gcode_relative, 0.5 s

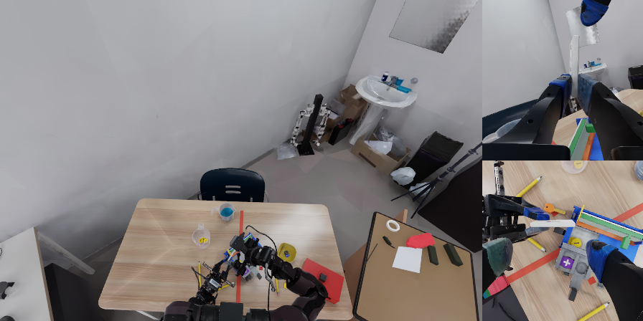R 261 11 270, 28 56 -78, 88 -47 -3, 64. L 265 45 212, 70 -52 49, -46 -85 -25, 5. Camera -66 -15 1238, 67 3 -74, 5 -100 1

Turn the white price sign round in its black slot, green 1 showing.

T1 G91 G1 X10.5 Y16.2 Z-25.9 A-0.4 B0.8 C0.4 S64.0
T2 G91 G1 X0.0 Y0.0 Z0.0 A0.0 B0.0 C0.0 S0.0
